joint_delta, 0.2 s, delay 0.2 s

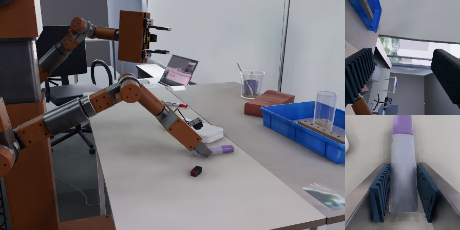R joints 98 -92 -83 -106 4 69 -7, 487 -302 18, 71 1 -71, 0 -100 -2, 24. L joints -75 -120 142 -124 11 48 -72, 445 -75 292, 71 -71 -6, 9 0 100, 61. Camera 144 -1127 401, 28 91 -30, 96 -29 0

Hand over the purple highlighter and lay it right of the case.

R502500500496498509499497 L499501500502499502500499
